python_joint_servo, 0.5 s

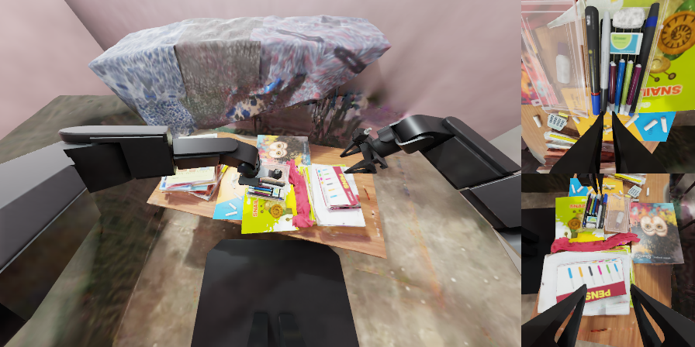R joints -30 46 30 -84 -61 71 64, 497 -239 167, 3 58 -81, 100 -6 0, 63. L joints 60 -27 -96 91 47 -26 -67, 484 77 65, 8 -2 -100, -98 15 -8, 12. Torso joints 200. Base. Camera 217 23 572, 51 4 -86, 2 -100 -4
right.servo_j([-0.525, 0.810, 0.525, -1.458, -1.069, 1.245, 1.110])
right.gripper.move(0.063)
left.servo_j([1.047, -0.471, -1.679, 1.588, 0.823, -0.446, -1.173])
left.gripper.move(0.012)
torso.move(0.200)
base.move(0.000, 0.000, 0.000)

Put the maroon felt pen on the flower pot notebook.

left.servo_j([1.034, -0.466, -1.680, 1.578, 0.817, -0.446, -1.169])
base.move(0.000, 0.000, -0.001)
